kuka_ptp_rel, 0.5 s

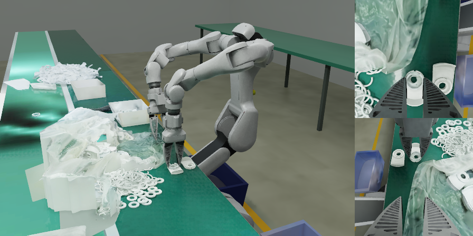R joints -12 -42 -78 -117 39 -65 43, 438 33 81, 0 42 -91, 100 -1 0, 55. L joints -24 52 129 -117 -39 52 -43, 447 220 27, 1 0 -100, -100 0 -1, 42. Camera 968 1682 810, -33 -88 -34, -94 35 0

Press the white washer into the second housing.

R: GRIP(56.4)
L: PTP_REL {A1 0.82, A2 -0.18, A3 -0.03, A4 0.49, A5 0.14, A6 -0.29, A7 0.48}
L: GRIP(31.7)
